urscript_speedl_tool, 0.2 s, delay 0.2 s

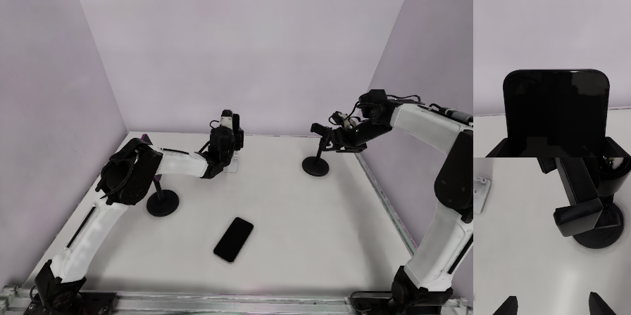R 334 482 606, -37 83 41, 92 29 25, 61. L -19 496 734, 11 6 99, 99 -2 -11, 72. Camera 672, 1 66 75, 100 -2 0

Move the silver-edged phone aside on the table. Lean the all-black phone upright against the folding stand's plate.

speedl(in_tool([0.026, 0.032, -0.011, 0.02, 0.15, -0.22]), a=5) # right
rq_move(94) # right
speedl(in_tool([-0.002, 0.000, 0.002, 0.00, 0.00, 0.00]), a=5) # left
rq_move(171) # left
